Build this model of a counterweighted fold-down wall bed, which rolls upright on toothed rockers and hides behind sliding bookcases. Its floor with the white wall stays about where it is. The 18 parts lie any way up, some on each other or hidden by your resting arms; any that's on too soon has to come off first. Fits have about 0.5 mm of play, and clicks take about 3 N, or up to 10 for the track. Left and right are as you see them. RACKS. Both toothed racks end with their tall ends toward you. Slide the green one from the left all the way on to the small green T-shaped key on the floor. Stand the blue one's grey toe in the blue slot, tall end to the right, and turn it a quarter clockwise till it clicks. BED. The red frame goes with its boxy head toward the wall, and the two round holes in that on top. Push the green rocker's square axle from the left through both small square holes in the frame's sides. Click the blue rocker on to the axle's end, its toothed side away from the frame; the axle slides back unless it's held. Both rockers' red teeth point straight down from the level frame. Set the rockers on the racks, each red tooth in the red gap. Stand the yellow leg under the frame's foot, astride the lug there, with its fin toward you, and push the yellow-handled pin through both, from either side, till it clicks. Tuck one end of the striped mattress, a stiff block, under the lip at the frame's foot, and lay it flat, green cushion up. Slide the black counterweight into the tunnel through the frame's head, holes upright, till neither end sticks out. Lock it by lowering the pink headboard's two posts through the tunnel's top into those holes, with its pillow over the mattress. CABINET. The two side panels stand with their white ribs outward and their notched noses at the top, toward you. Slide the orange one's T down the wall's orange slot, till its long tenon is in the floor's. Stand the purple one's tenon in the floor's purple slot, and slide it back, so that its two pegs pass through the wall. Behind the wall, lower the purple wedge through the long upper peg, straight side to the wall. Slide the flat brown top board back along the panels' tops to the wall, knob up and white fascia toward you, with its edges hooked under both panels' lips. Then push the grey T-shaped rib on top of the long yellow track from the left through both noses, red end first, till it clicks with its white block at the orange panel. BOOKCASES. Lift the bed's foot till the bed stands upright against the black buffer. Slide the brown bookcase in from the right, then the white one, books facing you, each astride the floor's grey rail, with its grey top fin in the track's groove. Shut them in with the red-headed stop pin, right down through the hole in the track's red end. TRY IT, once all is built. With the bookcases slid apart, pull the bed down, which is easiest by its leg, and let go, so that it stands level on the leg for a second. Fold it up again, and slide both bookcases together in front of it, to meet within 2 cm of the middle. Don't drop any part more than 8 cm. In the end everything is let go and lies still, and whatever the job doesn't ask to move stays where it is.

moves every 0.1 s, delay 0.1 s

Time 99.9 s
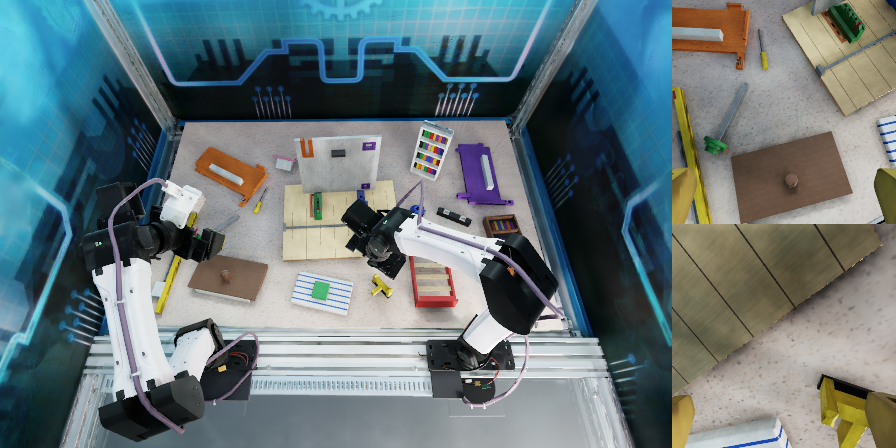C561 R517717345494598518580516442085 L421673344527578557590500457091

R521474456482522497500 L496503492495499503500
R520474461484519496500 L496501495496499503500
R517478470489513496500 L496500497497500502500
R514481478492509497500 L497499497498500502500
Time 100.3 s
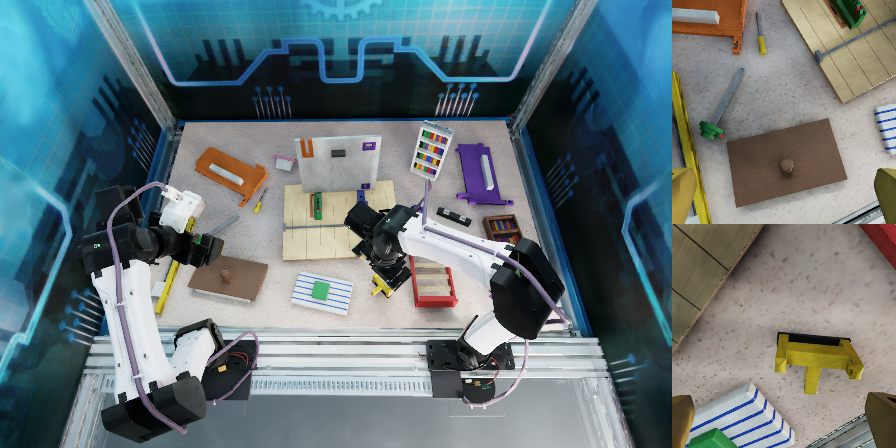C561 R520714336496600505569506427085 L421674342525580554591499458091

R512483483495506497500 L497499499
R511484486496504498500 L497500500
R510484488497503498500 L498501501
R510484488497503498500
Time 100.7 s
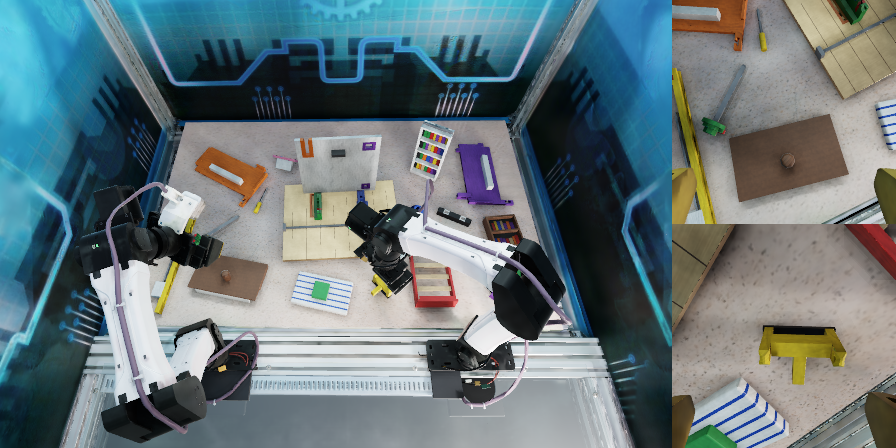C561 R521713334497600502566504425085 L420673341524581554591501458091

R510486489497503497500
R509492490497502497500
R509498491496501496500
R507501493497500496500
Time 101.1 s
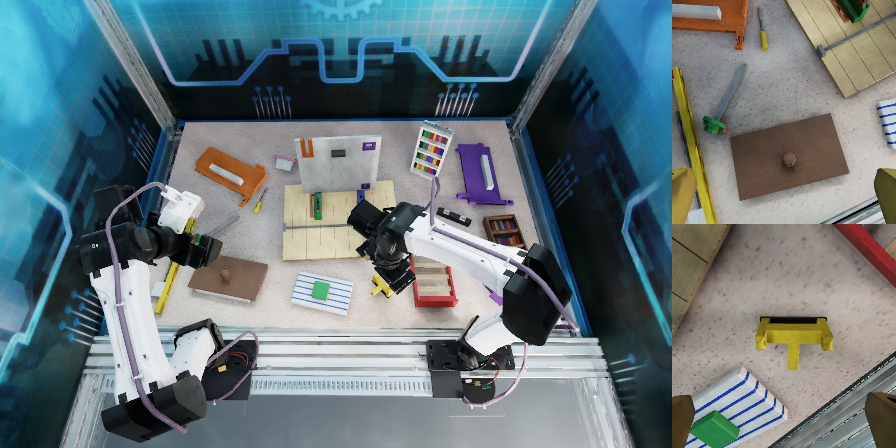C561 R522709332496600502564504423085 L420674341524581553591501458091

R505501497498500498500
R502501499
hold
hold
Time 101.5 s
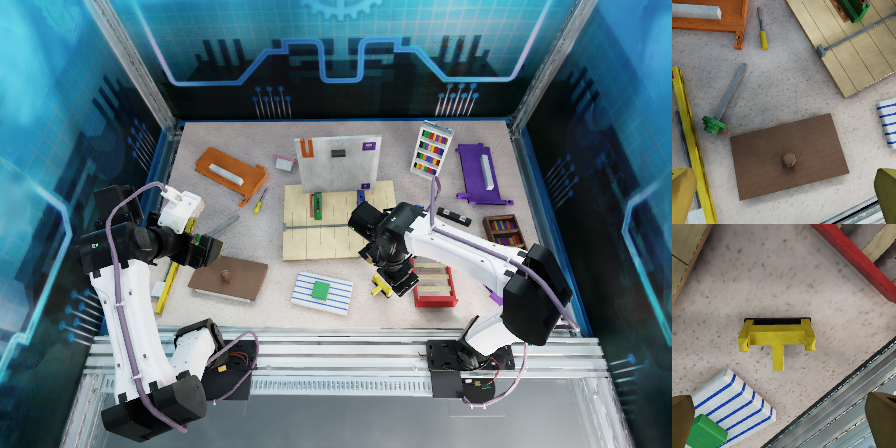C561 R523709331499600499563500423085 L420674341524581553591501458091

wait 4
R499513504
R498525507502500501500
R497535507
R498541508
R496531509
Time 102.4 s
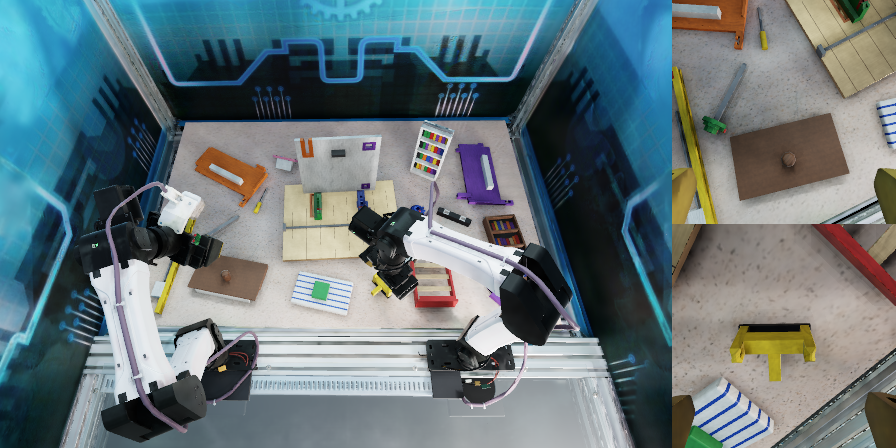C561 R524714330499600499563500423085 L420674341524581553591501458092

R495528509
R496526508
R498526506
R499526505
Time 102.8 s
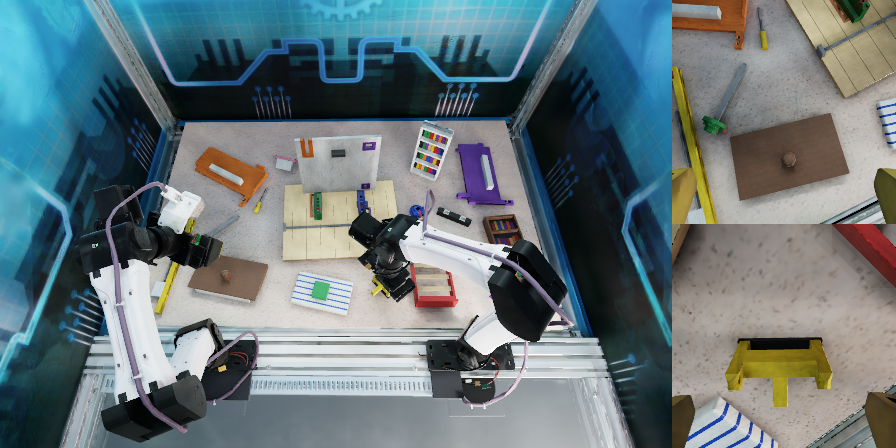C561 R523720331498600500563501422085 L420674341524581553591501458092

R499523505
R499522505501500500500
R500520504
R500519503
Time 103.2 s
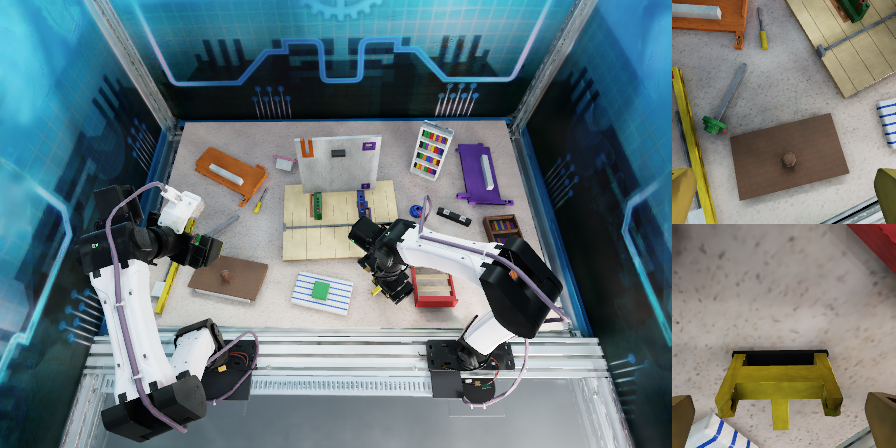C561 R523725331498600500563502422085 L420674341524581553591501458092

R502519502500500498500
R503519501
R503518501
R503515501
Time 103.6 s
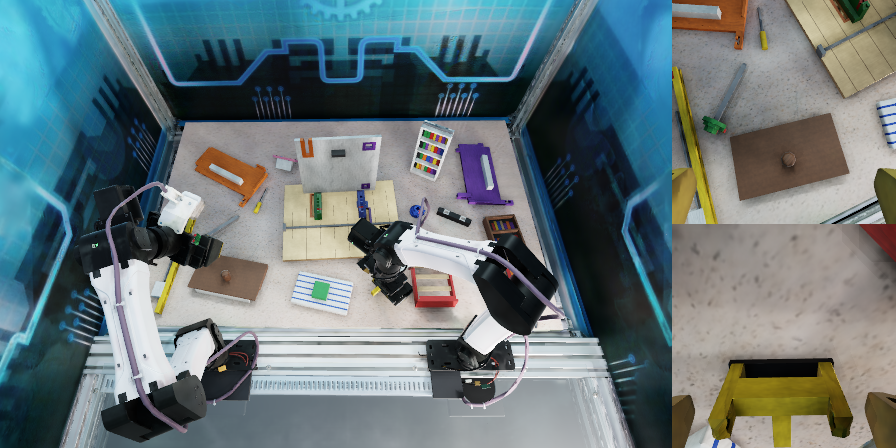C561 R523727331498600500563501422085 L420674341524581553591501458092

R502512502
R502511502
R502511501
R502509501
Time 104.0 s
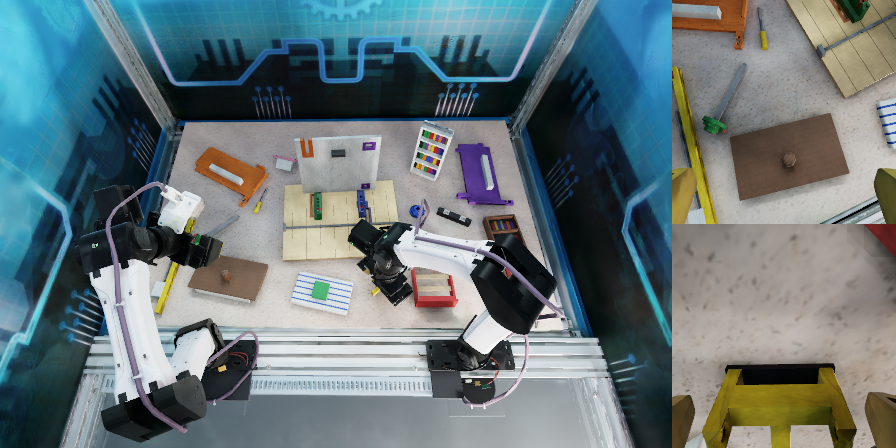C561 R523729331498600500563501422085 L420674341524581553591501458092

R502505502
R501502502
R501501502
R502500501
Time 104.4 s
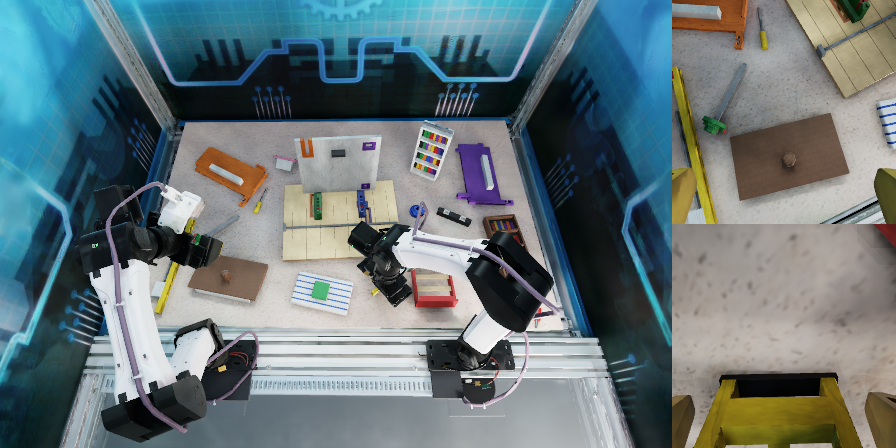C561 R523730331498600500563501422085 L420674341524581553591501458092

R502500501
hold
hold
hold
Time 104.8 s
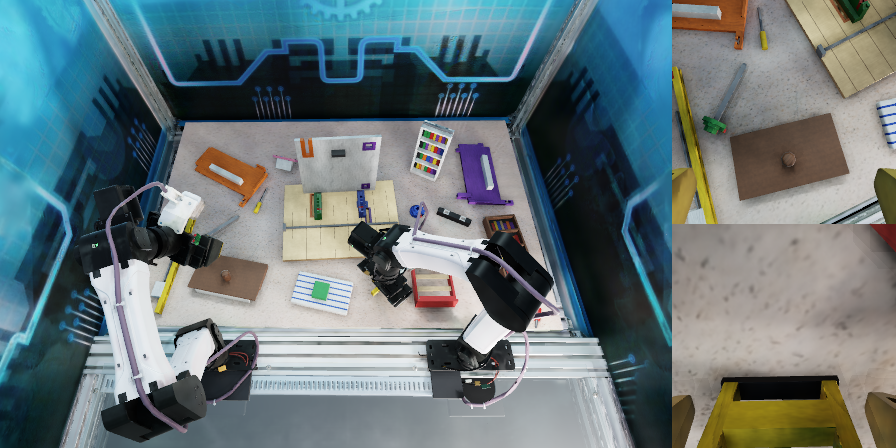C561 R523731332499600500563501422085 L420674341524581553591501458092

R501500500499500500460
R501500500499500500460
R500500499499499500460
R500500499499499500460
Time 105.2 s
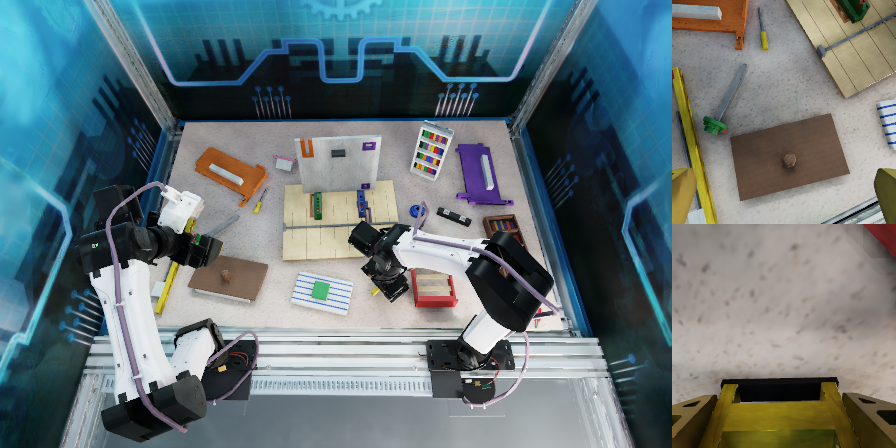C561 R524731332499600500563501422059 L420674341524581553591501458092

R500500499499499500460
R500500499499500500460
hold
hold
